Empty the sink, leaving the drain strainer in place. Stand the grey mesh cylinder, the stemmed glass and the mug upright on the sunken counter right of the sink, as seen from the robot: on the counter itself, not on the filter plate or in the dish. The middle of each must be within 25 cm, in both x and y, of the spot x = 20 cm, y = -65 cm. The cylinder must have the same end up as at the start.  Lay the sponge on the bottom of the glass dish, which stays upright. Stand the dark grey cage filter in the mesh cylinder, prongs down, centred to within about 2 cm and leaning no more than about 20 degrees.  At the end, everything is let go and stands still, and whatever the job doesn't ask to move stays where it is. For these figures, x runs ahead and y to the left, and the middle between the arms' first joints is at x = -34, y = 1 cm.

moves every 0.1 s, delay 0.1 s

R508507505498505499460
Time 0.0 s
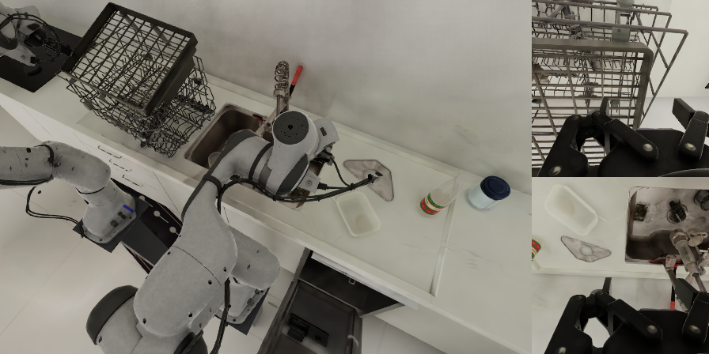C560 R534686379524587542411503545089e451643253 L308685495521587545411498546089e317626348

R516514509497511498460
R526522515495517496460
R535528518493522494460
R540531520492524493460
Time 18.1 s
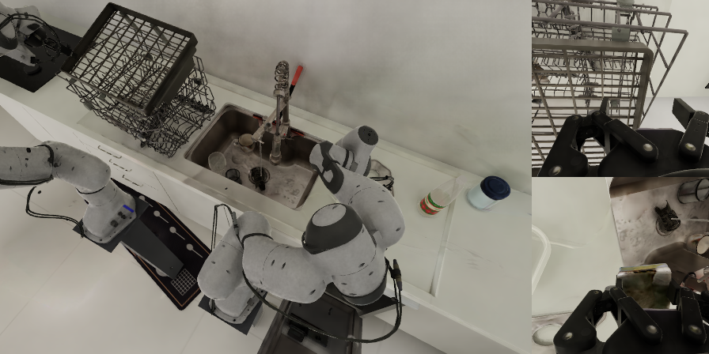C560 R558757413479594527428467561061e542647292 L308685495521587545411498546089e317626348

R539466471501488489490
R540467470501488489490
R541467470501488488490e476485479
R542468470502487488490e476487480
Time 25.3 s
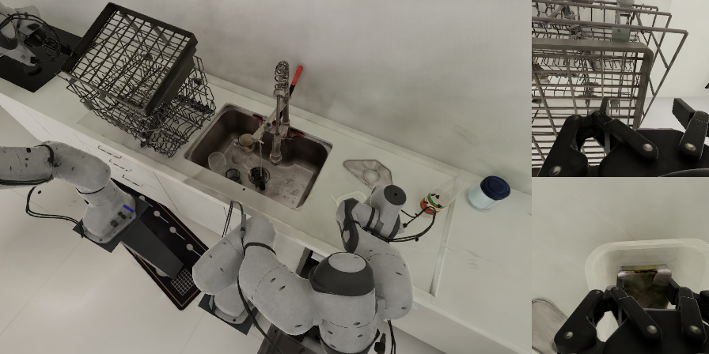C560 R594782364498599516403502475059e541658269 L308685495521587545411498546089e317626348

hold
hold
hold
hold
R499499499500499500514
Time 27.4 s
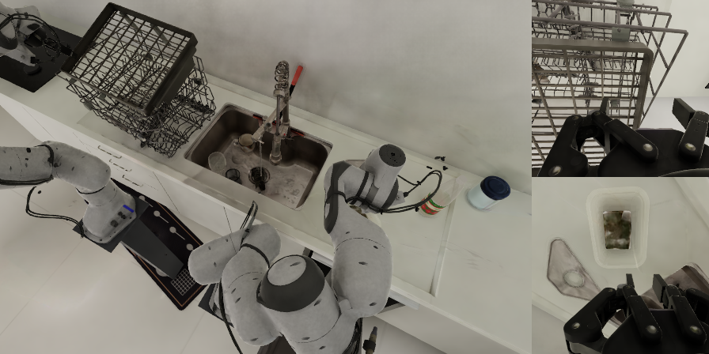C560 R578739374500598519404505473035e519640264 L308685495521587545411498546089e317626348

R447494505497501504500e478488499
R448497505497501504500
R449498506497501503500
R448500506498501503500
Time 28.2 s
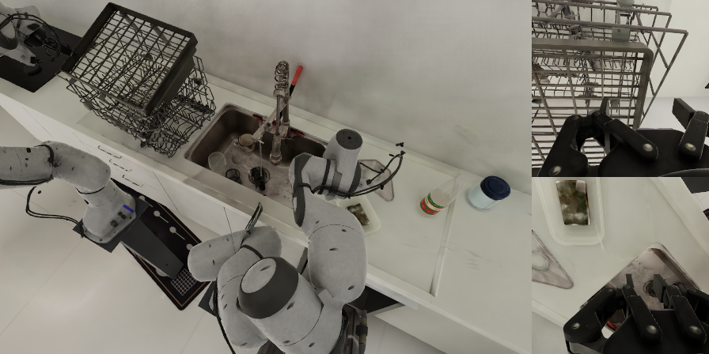C560 R550737381498599516404502471035e513636263 L308685495521587545411498546089e317626348

R448503511501501504500
R447504512501501504500
R446505513501501504500
R447505513501501504500
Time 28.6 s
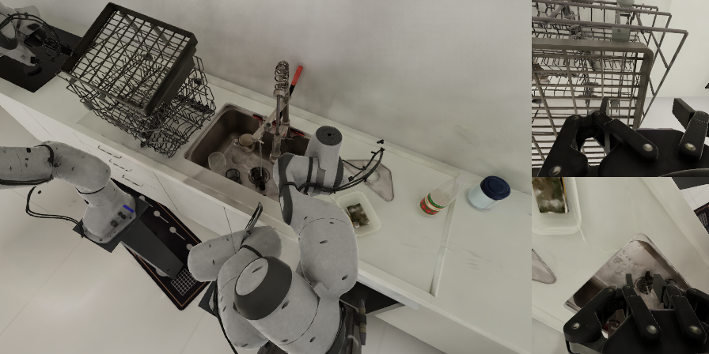C560 R538738383497599515404501471035e512636264 L308685495521587545411498546089e317626348

R447506514501500505500e507499506
R447507514501500505500e509499509
R448507513500500505500
R448507514500500504500
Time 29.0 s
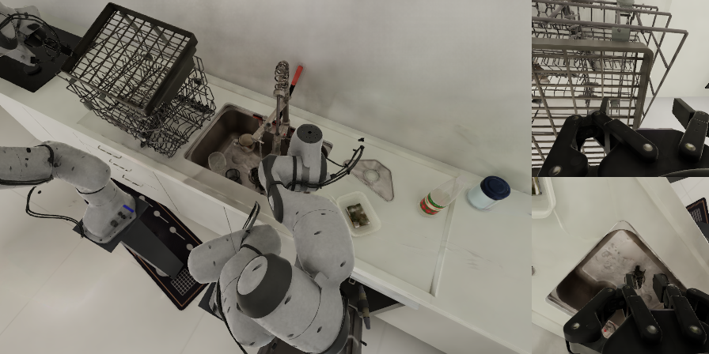C560 R524740387495599516405500470035e513635266 L308685495521587545411498546089e317626348

R448508514500501504500
R450509513500501503500
R451511514499501503500
R452512514498501503500e505486535
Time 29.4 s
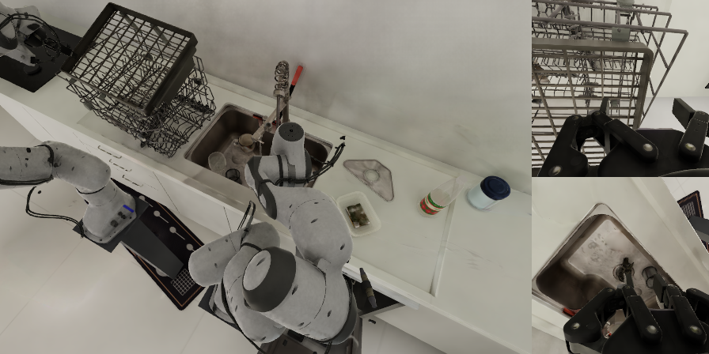C560 R508742392491598517405497468035e517634271 L308685495521587545411498546089e317626348

R454513515497501503500e504485539
R454514517497501503500
R455515518498501503500
R458516518498501502500
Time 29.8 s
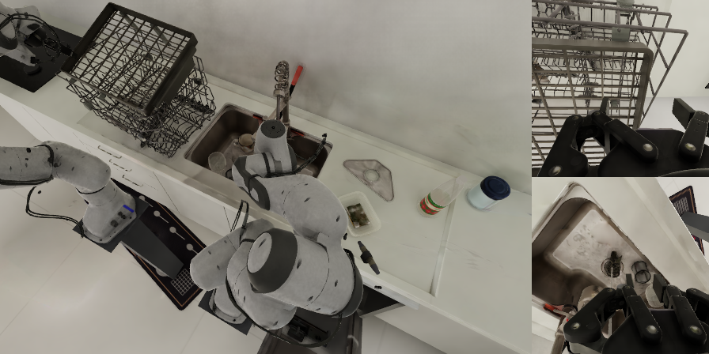C560 R496744396489598517406495467035e519631279 L308685495521587545411498546089e317626348

R460517520497501502500
R461517522497501502500
R464516524497501502500e485483559
R466517528497502501500e480484562
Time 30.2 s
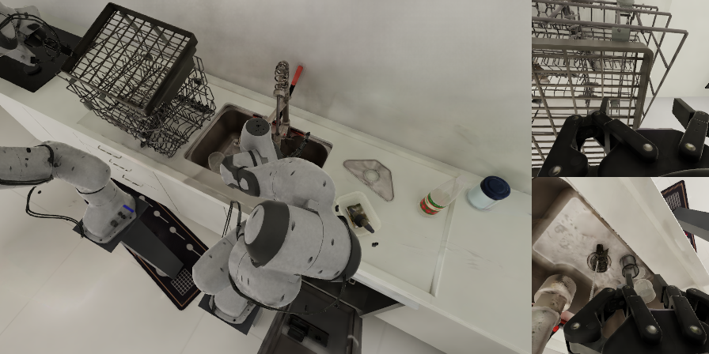C560 R480748402485598516407492465035e517627293 L308685495521587545411498546089e317626348

R467518530497502501500
R468517531497502501500
R471518535498502501500
R474519538
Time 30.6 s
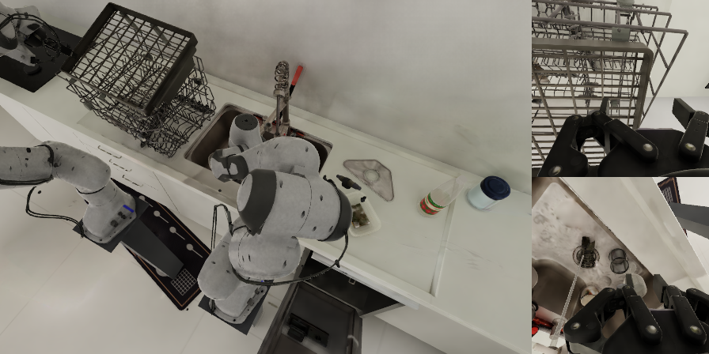C560 R468752409481597515407487465035e513624310 L308685495521587545411498546089e317626348

R478519539498501500500
R482519540
R490513533
R490513535500501498500
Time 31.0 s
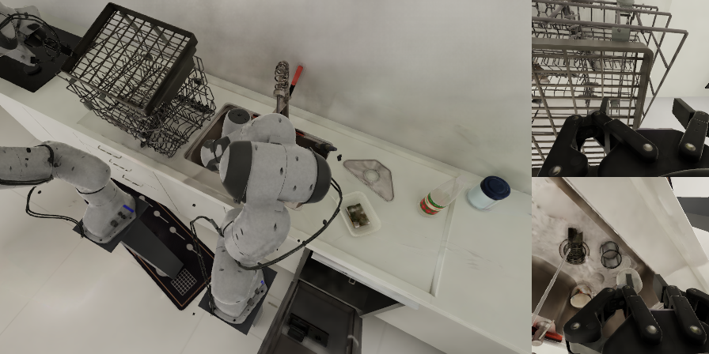C560 R459758418478597512407483467035e505623326 L308685495521587545411498546089e317626348

R490513535499501499500
R486518538
R482522540498502501500
R479524538497503501500
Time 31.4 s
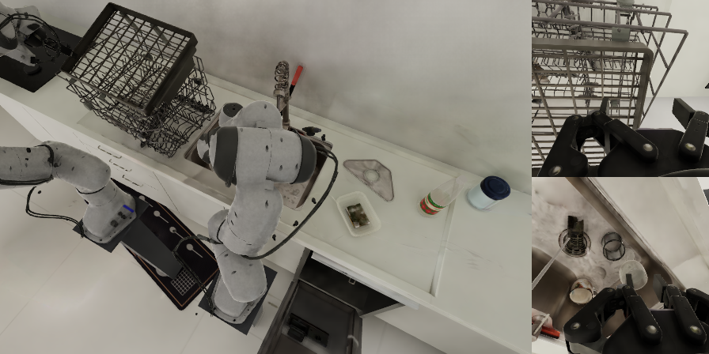C560 R456762428481597513407486466035e499625337 L308685495521587545411498546089e317626348

R480531536496504499500
R483536535495505497500
R485538534495506495500
R489542531494507492500
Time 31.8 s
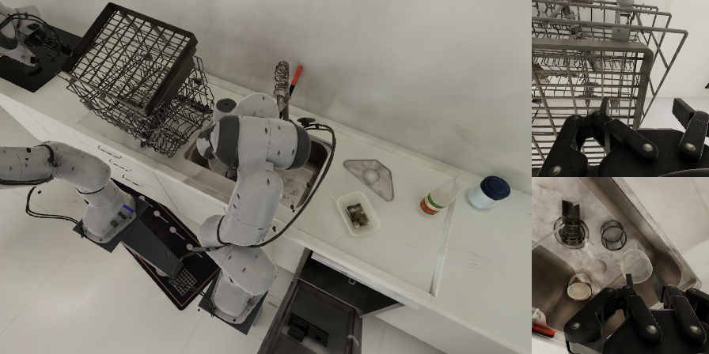C560 R450769439483598513406488469035e498632350 L308685495521587545411498546089e317626348

R492545529494507489500
R495544526494507488500
R498534520495506491500
R500531516496505493500
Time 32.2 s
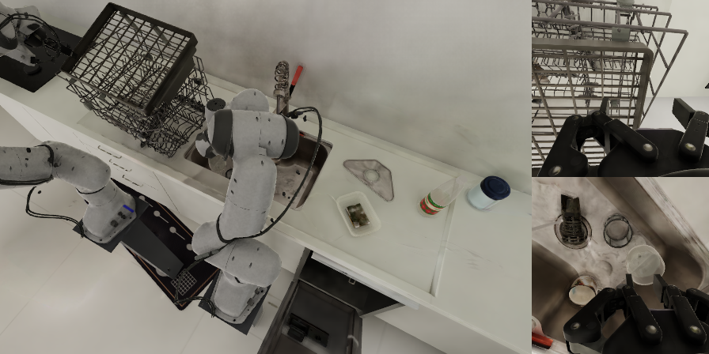C560 R447780447492599511403495475035e493640362 L308685495521587545411498546089e317626348

R503528512496504495500e487520521
R504526508497503495500e488518518
R503524506497503496500
R501520504497503497500
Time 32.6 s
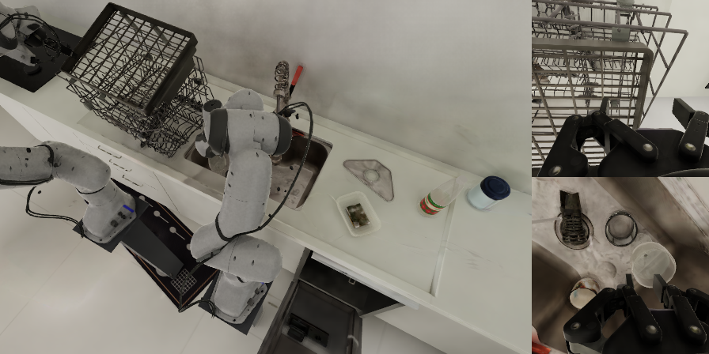C560 R447787451496599510403499477035e489645368 L308685495521587545411498546089e317626348

R501517503497502497500
R502515503498502497500
R503515502498502497500
R502515501498502497500
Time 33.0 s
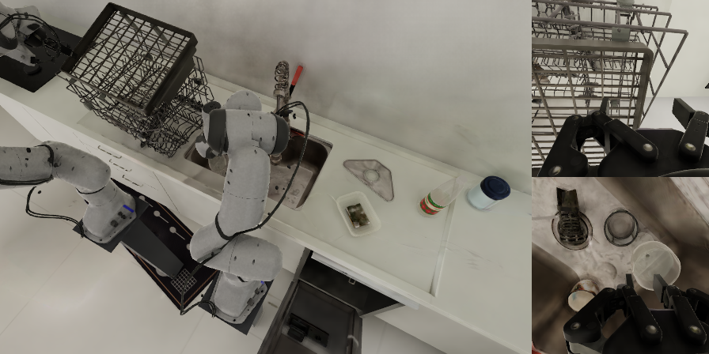C560 R446790452497600509403499478035e488648370 L308685495521587545411498546089e317626348

R502514501498502497500
R502511500498502497500
R502508500498502498500
R502506499498502498500
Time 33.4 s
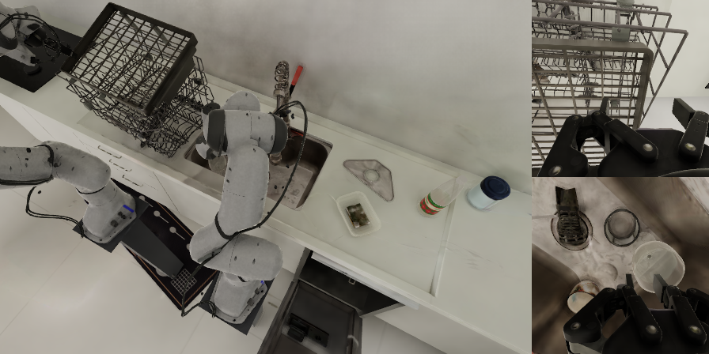C560 R446793453498600509402500478035e487650372 L308685495521587545411498546089e317626348

R503505498498502498500
R503505498498502498500
R503505497498501498500
R503504498498501498500
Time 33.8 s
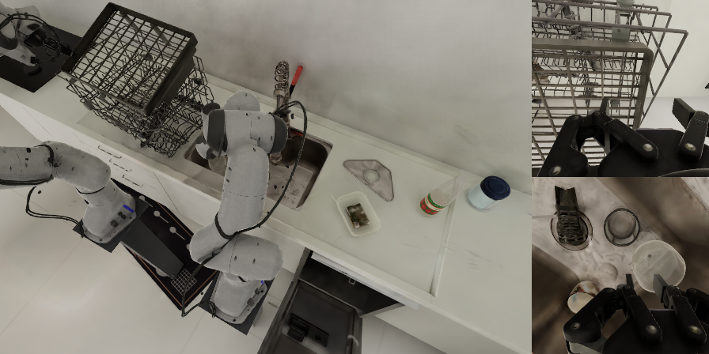C560 R446793453499600509402501479035e487651372 L308685495521587545411498546089e317626348

R502503498
hold
hold
hold
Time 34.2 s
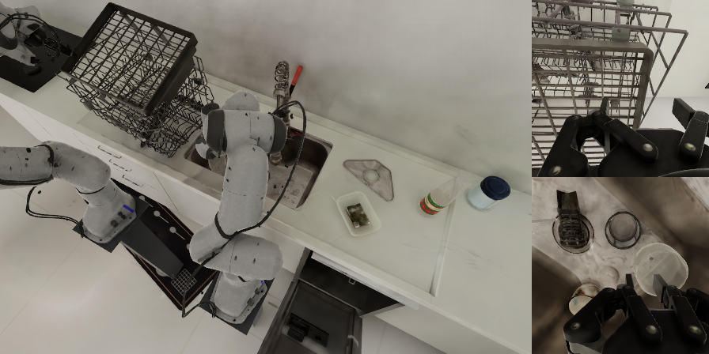C560 R447794452500600507402502480035e487651373 L308685495521587545411498546089e317626348

hold
hold
R500512501
R499525502
R498533503
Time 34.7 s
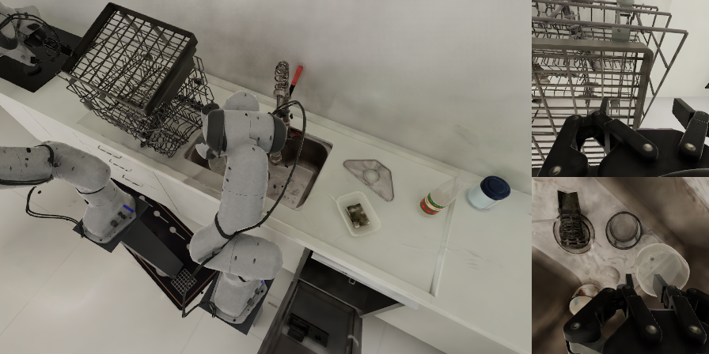C560 R447795452501600507402502480035e486652373 L308685495521587545411498546089e317626348

R496538505
R495533506
R495526507
R496515507502500503500
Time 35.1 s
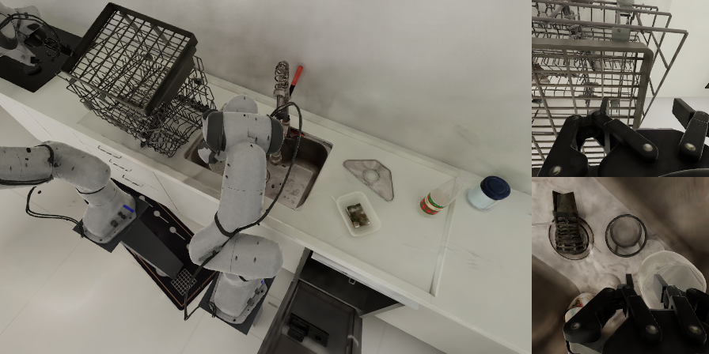C560 R448805452503600505402504479035e485658377 L308685495521587545411498546089e317626348

R496507507502500503500
R496502506502500502500
R496499505
R496499503502500502465
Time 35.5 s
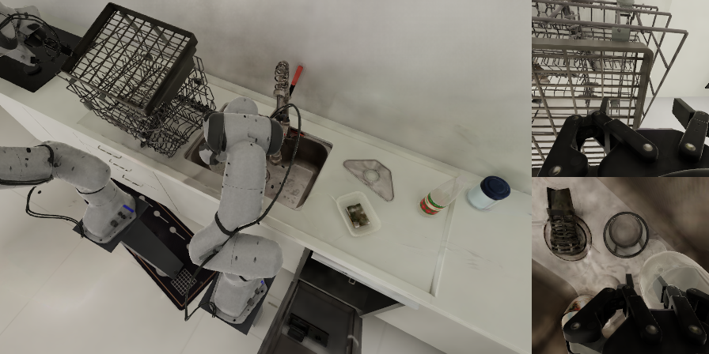C560 R448808453502600505402503480035e485661379 L308685495521587545411498546089e317626348

R496500502502500502465
R497501502501500502467
R498501500501500501477
R499501500500500501486
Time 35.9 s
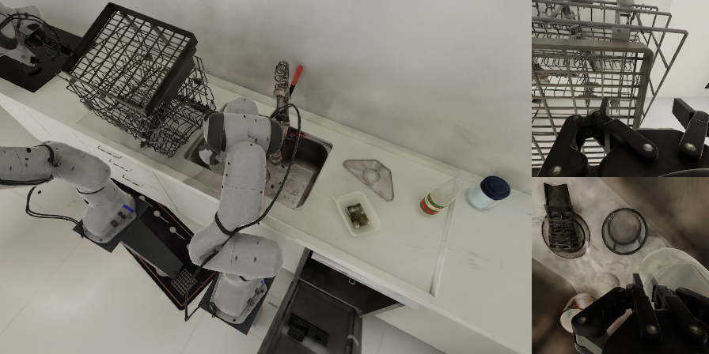C560 R447808454501600507402502480012e485661379 L308685495521587545411498546089e317626348

R500501499500500501491
R500501499500500500491
R500502499500500500491
R498493499
R497485500
R494473502
R491461503
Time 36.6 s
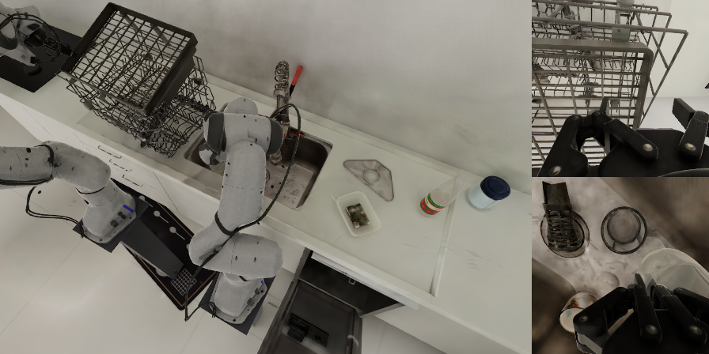C560 R446808454501600507402502479010e485661379 L308685495521587545411498546089e317626348

R493462502
R497467500
R502475496
R503482493497501500491
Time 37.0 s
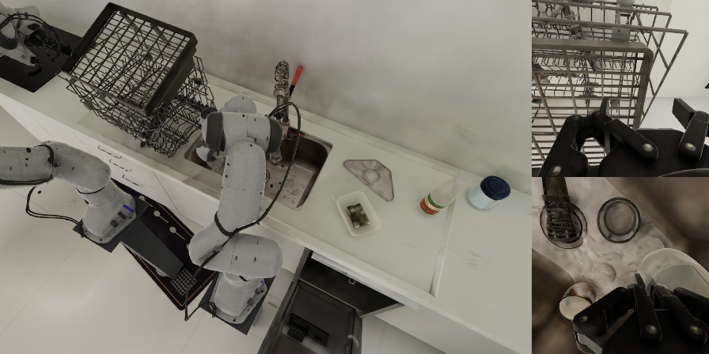C560 R444802457500600509402502479010e484658378 L308685495521587545411498546089e317626348

R503485491497501500491
R502485491497501500491
R502486493
R502488496
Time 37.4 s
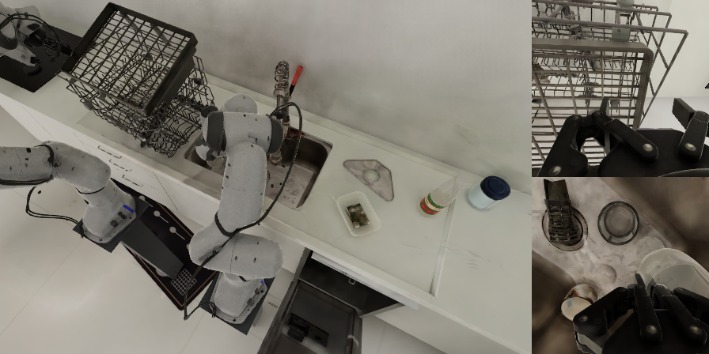C560 R444800456500600508402501480010e485657377 L308685495521587545411498546089e317626348

R501492498
R501497499
hold
R500504501
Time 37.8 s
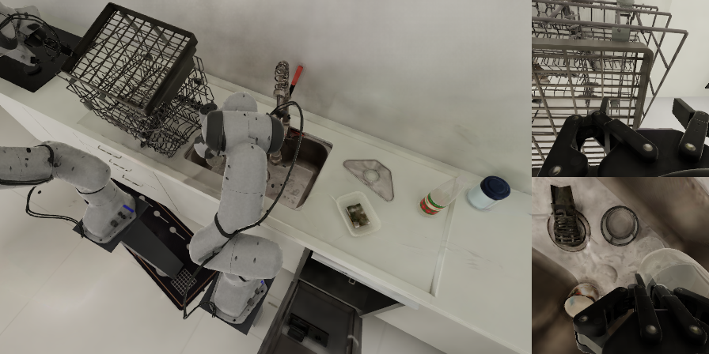C560 R444797455501600507402502480010e485654375 L308685495521587545411498546089e317626348

R499504502
R499503503
R499503503
R499503503
R499503503
R499503503
R499503503
R499502503
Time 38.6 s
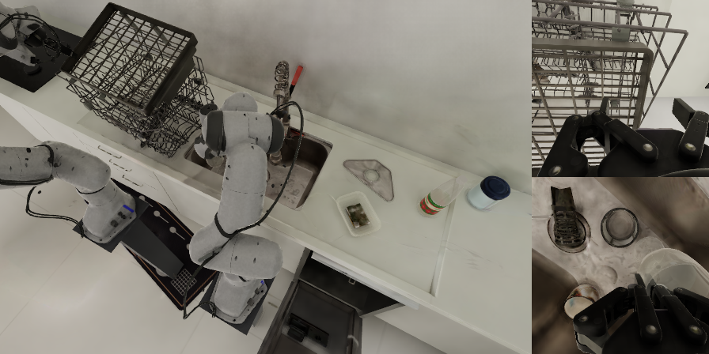C560 R445797454501600507402502480010e485654375 L308685495521587545411498546089e317626348

R499501504
R499501504
R499500503
hold
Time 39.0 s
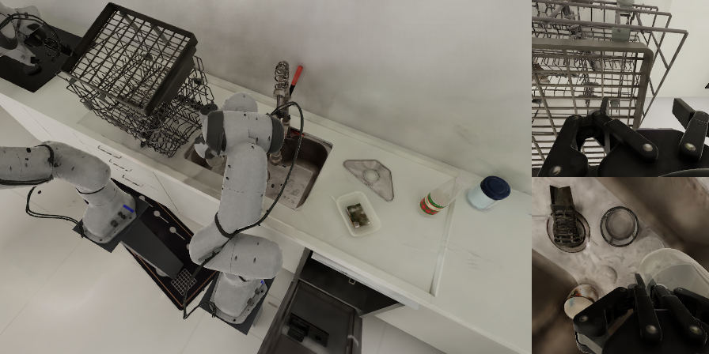C560 R445798454500600507402502480010e485655375 L308685495521587545411498546089e317626348

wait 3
R499482499
R500464499
R501441496
R506422492
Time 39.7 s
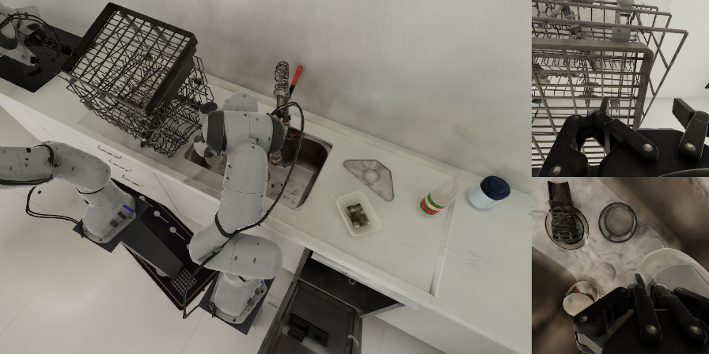C560 R443795456499600508402500480010e486653374 L308685495521587545411498546089e317626348

R516413480499503496491
R518434476498502495491
R523437468499504494491
R526445462499505495491
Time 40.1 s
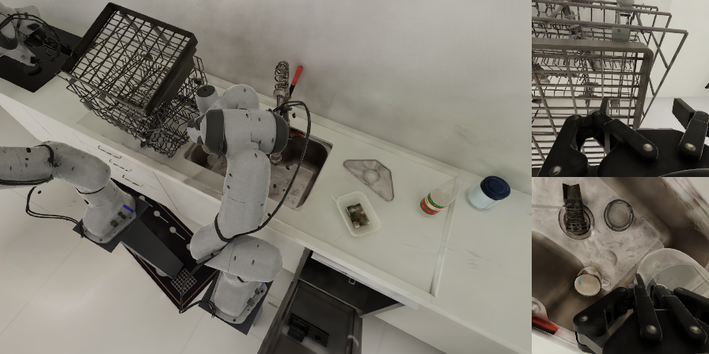C560 R444774458499600509402501482010e487642365 L308685495521587545411498546089e317626348

R530445458499506495491
R538442451499506495491
R544440446500506494491
R537455454500505494491
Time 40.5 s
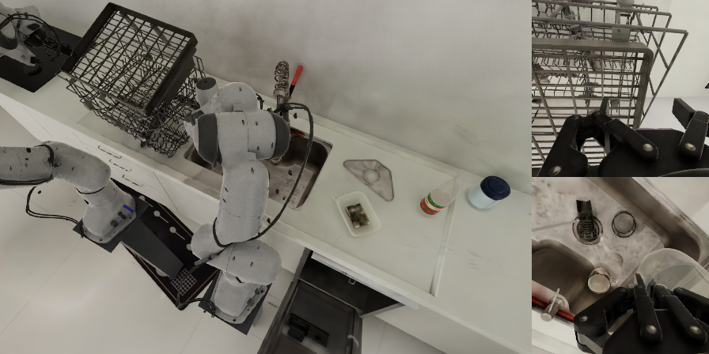C560 R450759451500600510401501487010e486631353 L308685495521587545411498546089e317626348

R539455449500504494491
R540455445499503494491
R544450439499503495491
R537460451500502494491
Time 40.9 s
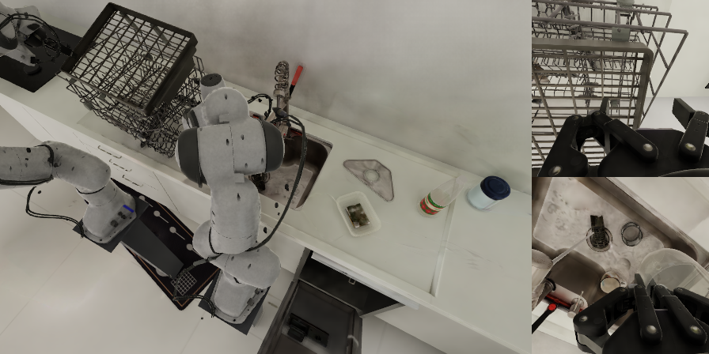C560 R458746441501599510401502490010e481622335 L308685495521587545411498546089e317626348

R539457448500502494491
R540457445500502495491
R545452440500502496491
R537462452500502496491
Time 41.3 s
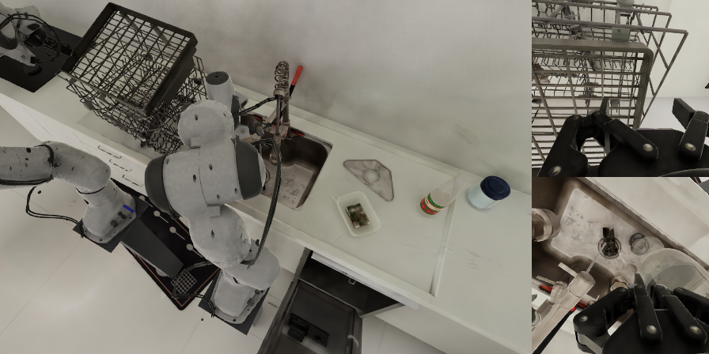C560 R468735429503599510401504490010e472618317 L308685495521587545411498546089e317626348

R534462452501502496491e476504432
R530463451
R533462449
R538459448
